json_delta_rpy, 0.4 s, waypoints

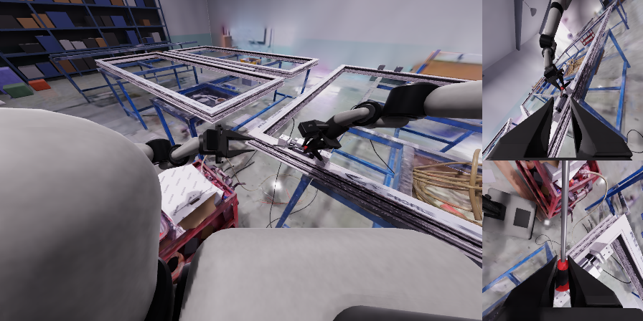R 431 -168 343, 17 40 -90, 94 20 27, 16. L 353 37 428, 0 -100 0, -70 0 -71, 27. Base. Camera 65 61 664, 70 0 -72, 0 -100 0

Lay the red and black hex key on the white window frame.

{"right": {"position": {"x": -22.2, "y": -191.4, "z": -54.1}, "rotation": {"roll": -15.6, "pitch": 8.9, "yaw": -38.1}, "grip": 0.00}, "left": {"position": {"x": 0.1, "y": 0.1, "z": 0.2}, "rotation": {"roll": -0.1, "pitch": 0.0, "yaw": 0.0}, "grip": 0.31}}
